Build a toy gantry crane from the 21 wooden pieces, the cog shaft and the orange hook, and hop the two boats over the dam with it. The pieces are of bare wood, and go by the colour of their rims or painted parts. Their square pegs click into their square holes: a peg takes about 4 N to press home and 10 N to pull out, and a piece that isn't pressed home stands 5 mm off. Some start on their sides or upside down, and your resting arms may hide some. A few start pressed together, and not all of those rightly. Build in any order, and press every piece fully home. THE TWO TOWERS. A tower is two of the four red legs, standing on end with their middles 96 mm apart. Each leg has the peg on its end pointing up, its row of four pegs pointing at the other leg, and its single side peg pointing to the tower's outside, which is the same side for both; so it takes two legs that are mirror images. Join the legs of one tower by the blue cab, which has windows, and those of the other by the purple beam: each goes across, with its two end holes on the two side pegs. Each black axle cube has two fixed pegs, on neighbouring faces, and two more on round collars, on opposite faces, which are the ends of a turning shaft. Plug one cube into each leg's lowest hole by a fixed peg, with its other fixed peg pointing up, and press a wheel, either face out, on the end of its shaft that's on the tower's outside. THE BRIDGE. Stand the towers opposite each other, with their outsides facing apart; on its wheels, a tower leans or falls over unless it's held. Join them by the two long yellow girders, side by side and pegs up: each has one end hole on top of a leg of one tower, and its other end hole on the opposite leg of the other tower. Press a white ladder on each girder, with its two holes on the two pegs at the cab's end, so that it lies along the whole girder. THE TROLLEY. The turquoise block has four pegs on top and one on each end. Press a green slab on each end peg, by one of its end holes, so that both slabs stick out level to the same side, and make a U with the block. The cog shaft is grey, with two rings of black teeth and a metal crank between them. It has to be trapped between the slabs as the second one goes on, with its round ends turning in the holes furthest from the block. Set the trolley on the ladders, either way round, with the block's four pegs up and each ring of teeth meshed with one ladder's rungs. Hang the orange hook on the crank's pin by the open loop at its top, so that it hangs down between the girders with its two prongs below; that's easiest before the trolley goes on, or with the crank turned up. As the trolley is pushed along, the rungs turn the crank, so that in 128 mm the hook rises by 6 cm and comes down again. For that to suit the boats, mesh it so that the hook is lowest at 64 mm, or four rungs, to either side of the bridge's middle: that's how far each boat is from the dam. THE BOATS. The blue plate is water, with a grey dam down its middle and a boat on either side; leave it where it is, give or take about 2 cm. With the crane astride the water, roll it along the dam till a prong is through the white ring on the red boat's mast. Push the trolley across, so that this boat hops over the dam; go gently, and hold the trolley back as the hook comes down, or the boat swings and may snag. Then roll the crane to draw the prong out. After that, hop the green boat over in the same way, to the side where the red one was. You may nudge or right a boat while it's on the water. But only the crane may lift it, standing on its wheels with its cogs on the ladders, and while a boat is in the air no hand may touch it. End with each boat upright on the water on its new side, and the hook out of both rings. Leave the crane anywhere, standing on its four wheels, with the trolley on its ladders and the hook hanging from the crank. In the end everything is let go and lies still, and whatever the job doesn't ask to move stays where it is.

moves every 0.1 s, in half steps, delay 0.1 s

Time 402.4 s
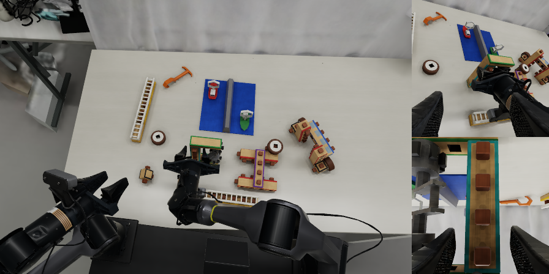C567 R496711329510550586401503510051 L451666293552547571584458466063

R499506510
R501506508
R501506506
R501506506496500502460
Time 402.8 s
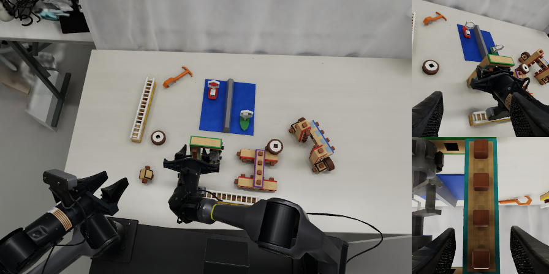C567 R496711330510550586401502510051 L451666293552547571584458466063

R500504504496500502460
R500504504498500504463
R500504502498500504469
R500504502498500502469
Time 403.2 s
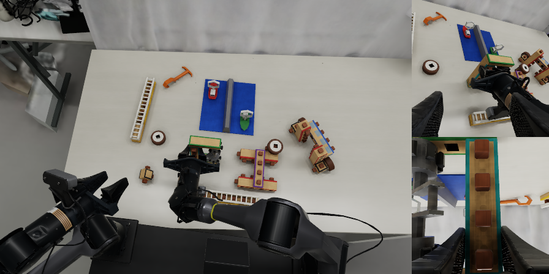C567 R496711330509550586401501510031 L451666293552547571584458466063

R500504502498500502469
hold
hold
hold
